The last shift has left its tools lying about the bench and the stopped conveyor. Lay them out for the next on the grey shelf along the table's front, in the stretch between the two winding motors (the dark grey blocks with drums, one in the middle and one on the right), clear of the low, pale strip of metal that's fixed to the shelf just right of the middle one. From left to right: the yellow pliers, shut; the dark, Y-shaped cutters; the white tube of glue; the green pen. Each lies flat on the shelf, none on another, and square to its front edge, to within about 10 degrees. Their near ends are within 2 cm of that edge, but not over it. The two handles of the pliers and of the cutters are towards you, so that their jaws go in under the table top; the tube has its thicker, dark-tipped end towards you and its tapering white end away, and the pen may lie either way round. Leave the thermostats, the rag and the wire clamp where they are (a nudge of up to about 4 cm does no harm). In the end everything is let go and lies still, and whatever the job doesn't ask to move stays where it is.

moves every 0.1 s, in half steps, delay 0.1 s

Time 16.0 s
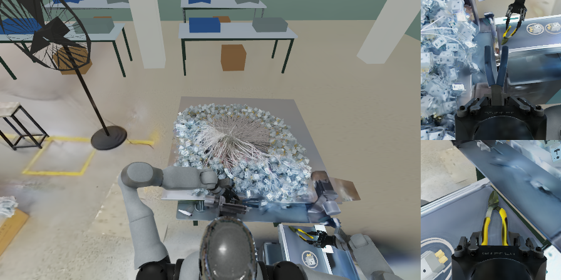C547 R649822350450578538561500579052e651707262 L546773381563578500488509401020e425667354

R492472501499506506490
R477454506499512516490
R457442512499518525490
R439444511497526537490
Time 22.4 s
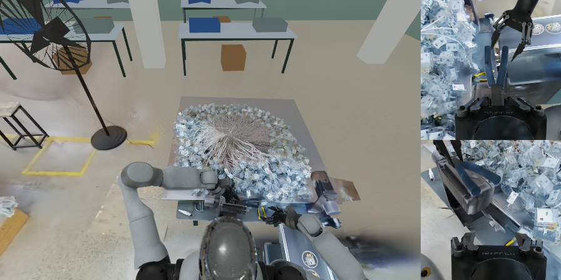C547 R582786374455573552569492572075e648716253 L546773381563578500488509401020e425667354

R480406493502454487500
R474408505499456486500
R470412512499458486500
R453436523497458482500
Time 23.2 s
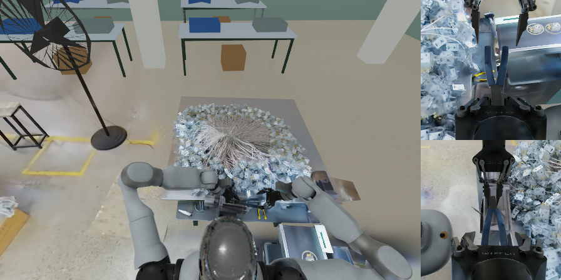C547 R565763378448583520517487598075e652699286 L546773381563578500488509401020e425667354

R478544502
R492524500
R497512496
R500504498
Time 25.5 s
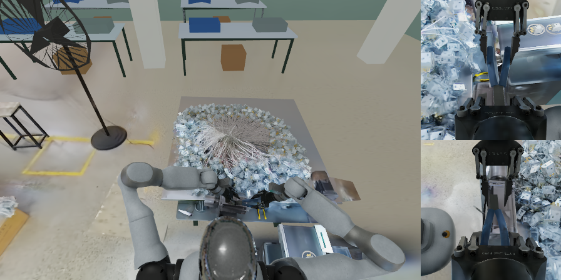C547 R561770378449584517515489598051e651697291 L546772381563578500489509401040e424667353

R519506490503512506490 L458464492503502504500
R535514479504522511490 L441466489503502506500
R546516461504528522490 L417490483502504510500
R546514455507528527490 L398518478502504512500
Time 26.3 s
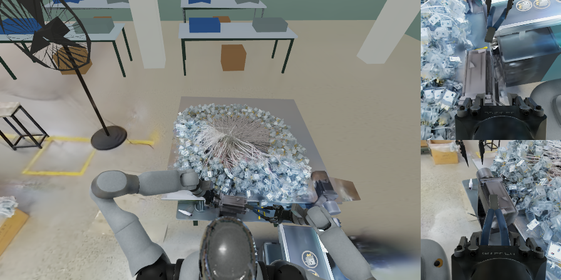C547 R577774365436565541547490588051e645716248 L515772377554584501482513402044e405663339

R581528422508548545490 L414550477502504512500
R594532413511554549490e357548344 L410554476500506512500
R595556444496560533490e379536388 L414556486500506510500e459528477
R583572478481562518490 L422556494502504510500e464530482
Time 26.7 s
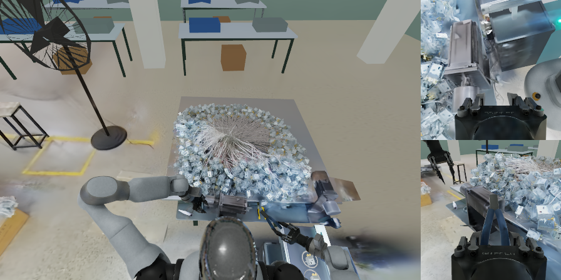C547 R593780350439542567575504566051e624725217 L497781374546589502477514404044e398665334

R552574529468550494490 L426564506500504510500
R529584556455542478490 L427568514498506513500
R505562568459530475490 L418580532499504514500
R499550561466524480490 L416588540499504514500
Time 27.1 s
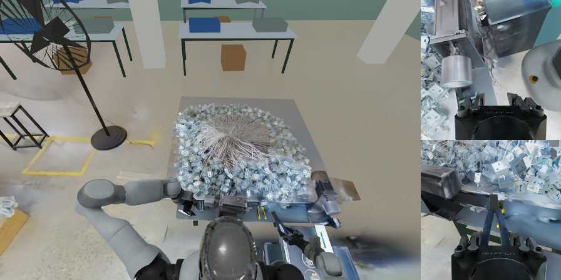C547 R606798355470564571595511531051e621727216 L482794376540592501472513405044e394670333

R505544550470522481490e581508595 L415590544499506514500
R510538545472522483490e606452619 L417588548501506514500e510542533
R508546541471518485490 L427578544501504514500e507542529
R510556541469516485490 L438568536500502510500
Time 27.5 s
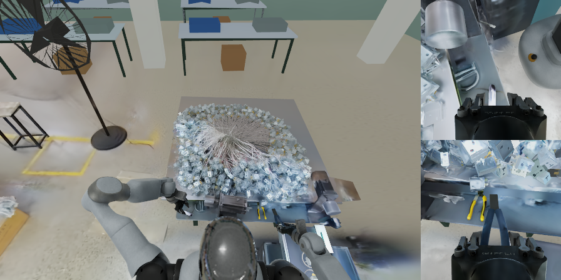C547 R609808365491581558599504510051e637726236 L466811385530595500466510406044e397675340

R516544542471514487490e578418679 L455548531501502508500
R518528543475510488490e563362698 L462538523499502506500
R517514527486502490490 L479522510
R514508508495498493490 L488510502
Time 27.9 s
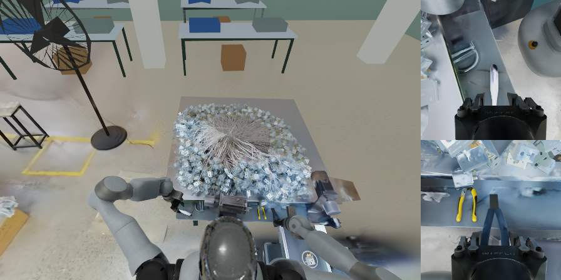C547 R610815372501591542600499499051e651710267 L458820391526596500464509407044e399680343

R506506497 L497502496
L499502496
L499502496
L497502496
L497502496
hold
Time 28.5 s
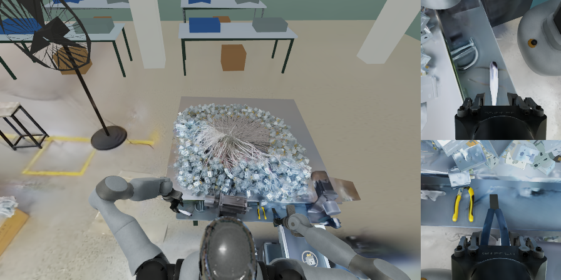C547 R611816372502591541600498500051e652706274 L458821391526597499464509407044e399681344

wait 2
R502512520498502498490
R505522540498506498490
R510526551506502497490
R509532547512502498490
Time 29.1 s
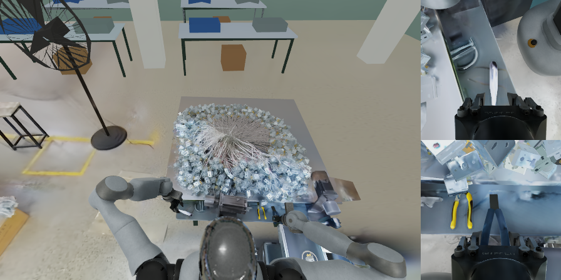C547 R611819378503591542600498497051e652699285 L458821391526597499464509407044e399681344

R507534535518502501490
R504530532523500502490
R505532515521500502490
R503530514522500500490
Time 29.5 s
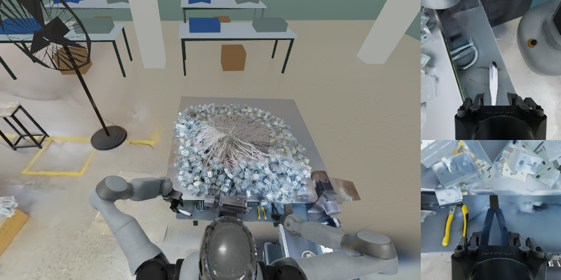C547 R613825386503584554600499495052e650697295 L458821391526597499464509407044e399681344

R500528510520500500490
R499528506518500501490
R500518508514500499490
R499514504510500500490
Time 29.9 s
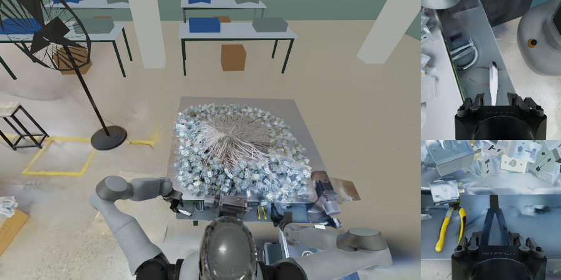C547 R613830388504575566600500495052e649700300 L458821391526597499464509407044e399681344

R497504507
hold
hold
hold
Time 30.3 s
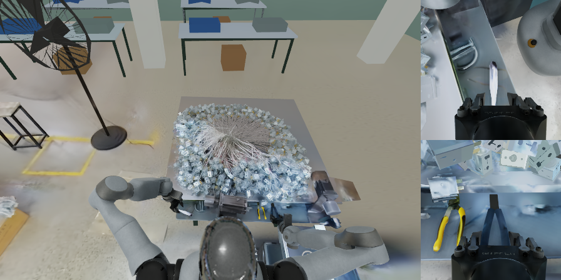C547 R613831389504573568600500494052e649701302 L458821391526597499464509407044e399681344

hold
R498498500500500500525
R500496498500500500525
R502484489500500500522
R507474480498500500507
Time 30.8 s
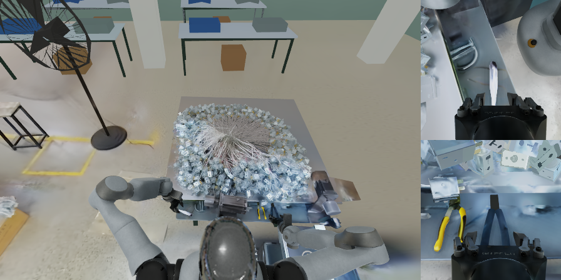C547 R613830389503573569600500495072e649701300 L458821391526597499464509407044e399681344

R519462472
R527450473498500500500
R550448462496502503500
R565446455
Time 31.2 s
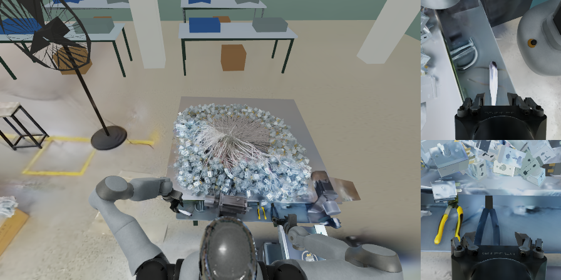C547 R617823383503575566600498498075e651704280 L458821391526597499464509407044e399681344

R580454450501508506500
R584460450500508502500
R594476436498506500500
R598484427496506501500
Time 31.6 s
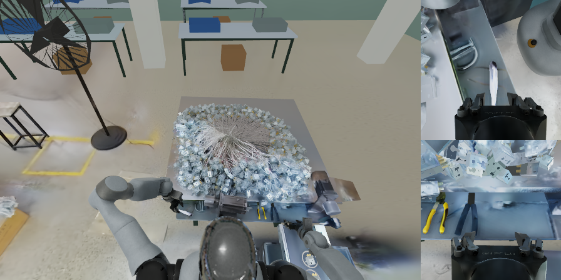C547 R631815372502576565600500497075e644717244 L458821391526597499464509407044e399681344

R611490418496508499500e467472431
R614490416496506499500e471462444
R612496414493504497500
R607498419493504497500
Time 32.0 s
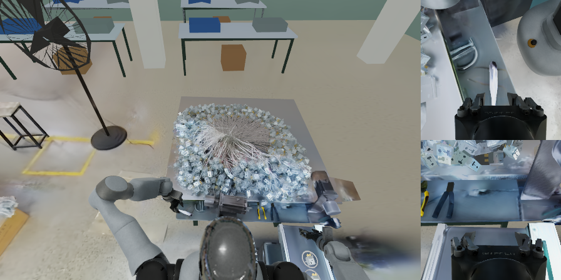C547 R651812357503578563600500495075e637713230 L458821391526597499464509407044e399681344

R592500428
R589504431496504501500
R573506442
R561504454
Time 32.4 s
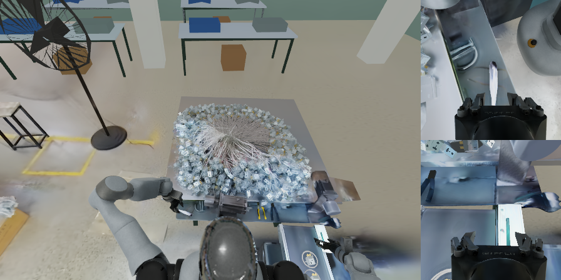C547 R668812344503579561600501494075e634709226 L458821391526597499464509407044e399681344

R530504474
R514504487
hold
hold
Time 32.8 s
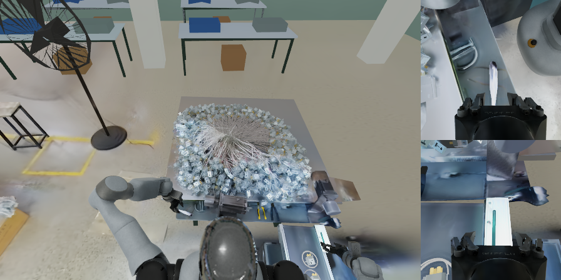C547 R674813340504580560600500493075e634709225 L458821391526597499464509407044e399681344

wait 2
R500502500498500500460 L502504500
R498506500498500500460 L502508502502500502500
R498506502500500500468 L505510503
R499506504500502500488 L505510503502498500500
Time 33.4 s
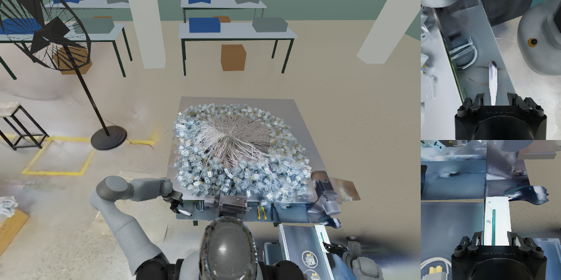C547 R674813340504580560600500493041e634709225 L458822390525597499464509407044e399681344

R499506506 L505510503
R498504509e500514502 L505508505504498501500
R497504507e500514500 L505506507
R497504507 L509508502
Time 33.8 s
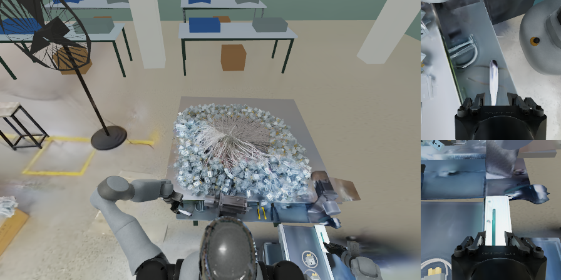C547 R674814341505580560600500492034e634710225 L458824391525597501465510407044e400682345

R500506502 L505506503
R501506504 L503504506
R501506508 L505504507
R498506511 L505508507
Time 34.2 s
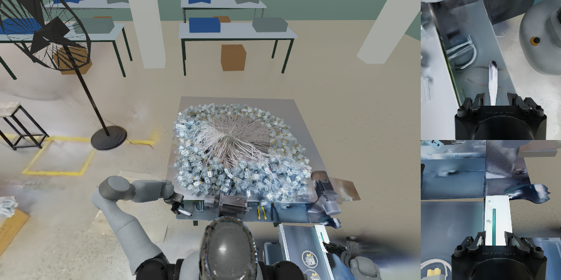C547 R674815341505580560600500492034e634711226 L458826390524597501465510407044e400683346

R500506510 L505508507
R500506508 L505508507502498500500
R500508508 L507508505
R499504506 L505504505
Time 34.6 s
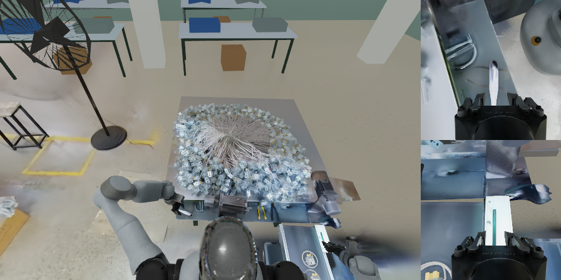C547 R674817342505580560600500492034e635711227 L459828391524597502466510407044e401684347

R500502508 L505504505
R500502508 L505504507
R500504508 L505508505
R499504506 L505508507
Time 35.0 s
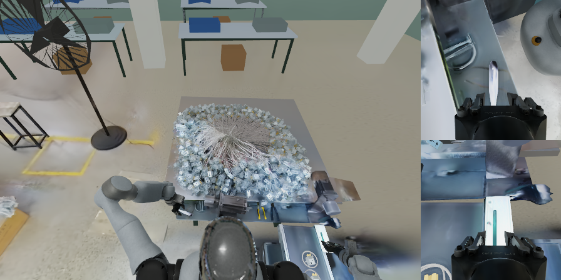C547 R674818343505580560600500492034e636712228 L459829390524597502466510407044e401685347

R501504506 L505506505
R500504508 L505504505
R500504508 L505506507
R500502508 L505506507
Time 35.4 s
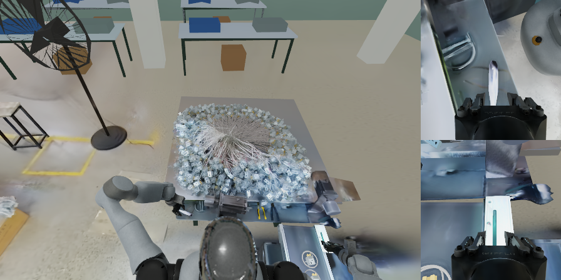C547 R674818343505580560600500492034e636712229 L460831391524597502466510407044e402686348

R501504506 L505502505
R500500500 L500500500
R500500500
L500498500
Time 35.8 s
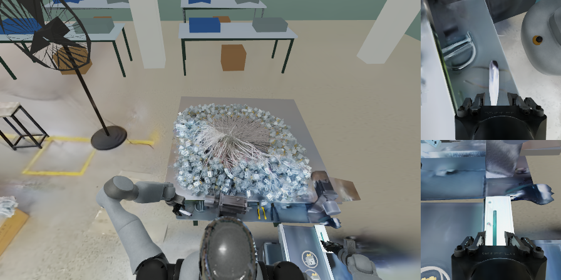C547 R674819344505580560600500492034e637712229 L460831391524597502466511407044e402687348

hold
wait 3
R499502504 L503496504
R499506506 L503494506
R499504506 L503496506
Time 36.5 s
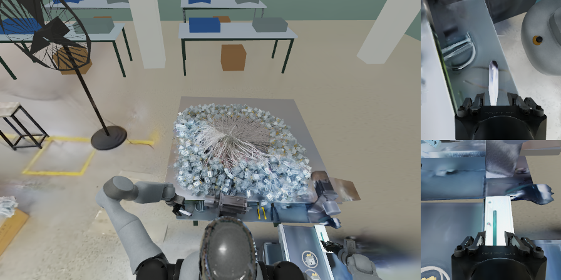C547 R674819344505580560600500492034e637712229 L460831391525597502466511407044e402687348

R500506502 L505498505
R500506502 L505500507
R500508502 L505498505
R500508502 L503498504
